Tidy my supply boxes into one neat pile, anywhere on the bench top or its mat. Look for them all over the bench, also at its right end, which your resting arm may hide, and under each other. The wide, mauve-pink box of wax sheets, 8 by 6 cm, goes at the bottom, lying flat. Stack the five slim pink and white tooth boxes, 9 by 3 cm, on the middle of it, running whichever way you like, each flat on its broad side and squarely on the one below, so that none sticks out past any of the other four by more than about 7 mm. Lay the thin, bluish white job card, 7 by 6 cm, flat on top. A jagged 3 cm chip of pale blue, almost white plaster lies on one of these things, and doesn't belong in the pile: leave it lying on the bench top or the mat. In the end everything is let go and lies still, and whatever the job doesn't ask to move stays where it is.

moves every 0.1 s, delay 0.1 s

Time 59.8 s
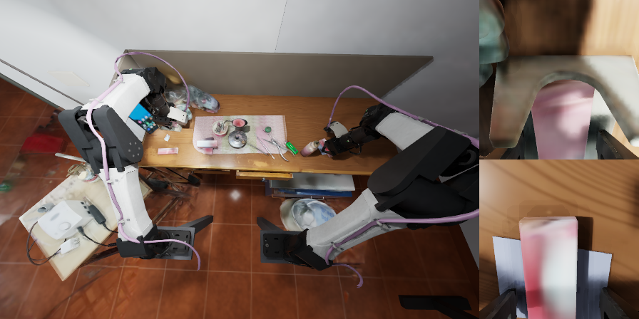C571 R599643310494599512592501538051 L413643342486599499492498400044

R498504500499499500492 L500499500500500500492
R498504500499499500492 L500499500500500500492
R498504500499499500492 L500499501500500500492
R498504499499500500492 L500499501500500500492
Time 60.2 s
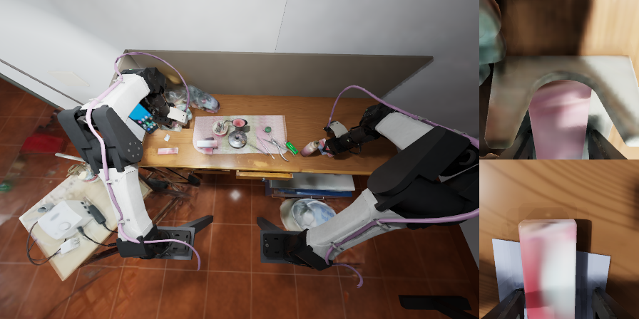C571 R599643310495599512592500538040 L413643341486599499492498400033

R498504499499500500492 L500499501500500500492
R499504499499500501492 L500499501500500500492
R499504498499500501492 L500499501500500500495
R499504498499500501492 L500499501500500500495
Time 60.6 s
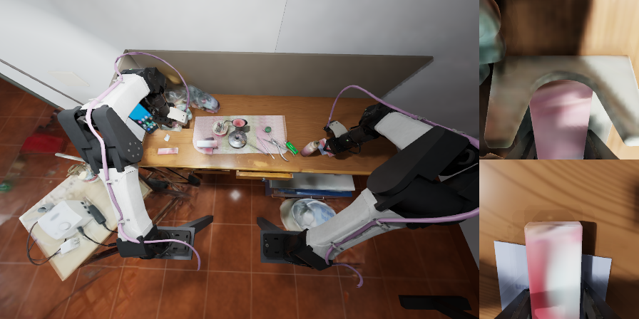C571 R598643310495599512592500539029 L413643341486599499492498400028

R499504498499500501492 L500500501500500500506
R499504498499500501495
R499504498499500501495
R500504498499500500506 L500502499
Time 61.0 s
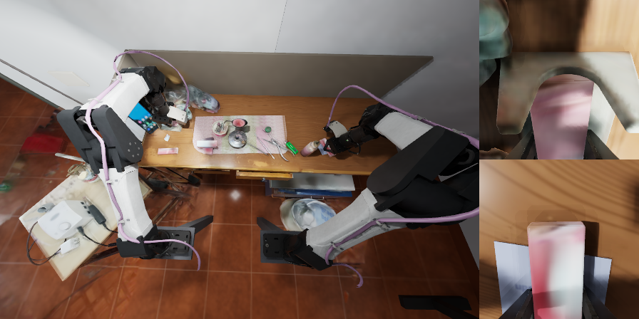C571 R598643310495599512592500539027 L413642342486599500492499400028

R499504498 L500502499
R500504498 L500502499
R499504498 L500502499
R499504498 L499492499
R499504498 L498481499
R499497498 L499467500503500500500
R499489498 L500457500506499501500
